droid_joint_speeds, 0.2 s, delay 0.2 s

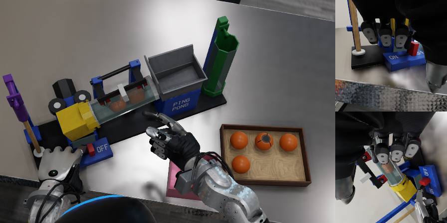R joints -5 -29 -7 -33 69 33 -20, 302 -126 161, 58 64 50, -74 17 65, 64, tips 3 -62 140, 3 -149 137, 15 -88 86, 26 -93 78, 38 -100 70. L joints -32 33 -38 -19 56 28 -28, 303 9 27, -2 -40 -92, 96 -25 8, 70, tips -4 61 132, -4 155 130, 11 95 81, 26 99 78, 41 103 69. Camera 2 12 865, 40 -24 -89, -34 -94 9

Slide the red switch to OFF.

[-0.13, -0.01, 0.03, 0.00, 0.22, 0.14, -0.18, 0.30, 0.000, 0.000, 0.000, 0.000, 0.000, 0.000, 0.000, 0.000, 0.000, 0.000, 0.000, 0.000, 0.000, 0.000, 0.000, 0.00, 0.00, 0.00, 0.00, 0.00, 0.00, 0.00, 0.24, 0.000, 0.000, 0.000, 0.000, 0.000, 0.000, 0.000, 0.000, 0.000, 0.000, 0.000, 0.000, 0.000, 0.000, 0.000]
